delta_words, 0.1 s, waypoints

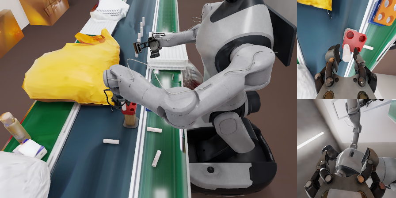R 22 573 946, -12 -40 -91, 25 87 -41, 106. L -129 736 659, -1 96 26, 99 -3 15, 37. Camera 919, 0 73 69, 100 0 0

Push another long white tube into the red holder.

R right 0 tipaway 0 open 1 L up 6 tipaway 0 open 1
